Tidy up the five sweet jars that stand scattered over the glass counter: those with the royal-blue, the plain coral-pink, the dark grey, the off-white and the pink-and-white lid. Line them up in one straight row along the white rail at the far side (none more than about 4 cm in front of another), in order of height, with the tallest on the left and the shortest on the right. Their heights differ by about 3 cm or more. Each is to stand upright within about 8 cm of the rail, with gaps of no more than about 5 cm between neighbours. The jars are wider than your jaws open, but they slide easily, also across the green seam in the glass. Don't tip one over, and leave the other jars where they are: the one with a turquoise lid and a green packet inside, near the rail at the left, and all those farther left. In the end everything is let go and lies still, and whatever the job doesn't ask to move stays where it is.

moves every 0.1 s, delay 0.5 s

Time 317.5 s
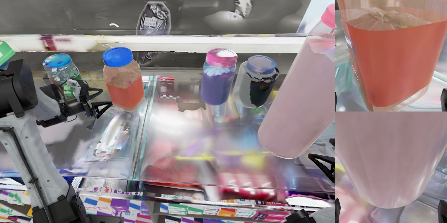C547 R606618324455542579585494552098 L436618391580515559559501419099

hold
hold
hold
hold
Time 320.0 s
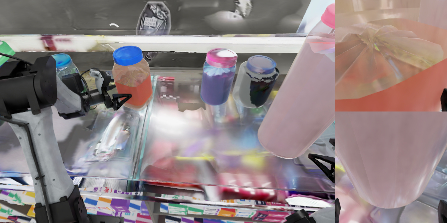C547 R606618324455542579585494552098 L457615400583516554553507416099

L535519506493499500500
L537519505493499500500
L533519504493498500500
L536518503494498500500
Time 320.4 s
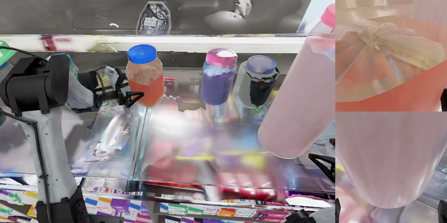C547 R606618324455542579585494552098 L470615402585519550549507413099

L534518504494498499500
L532518505494497499500
L528518505494498499500
L523518504495497499500
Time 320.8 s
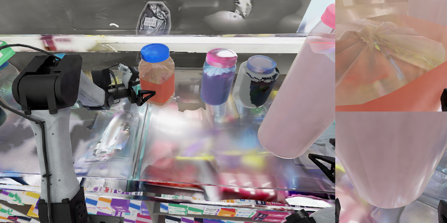C547 R606618324455542579585494552098 L482616403585521548548507412099

L519517504495498500500
L515518504495498500500
L513517504495498500500
L510518503495498500500
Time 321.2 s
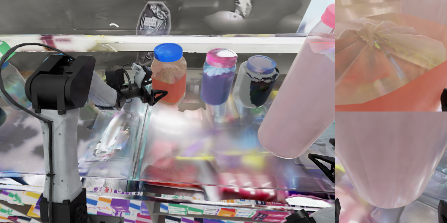C547 R606618324455542579585494552098 L493616403586521547547506412099

L510518503495498499500
L511518503495498499500
L511518503495499500500
L510518502495499500500
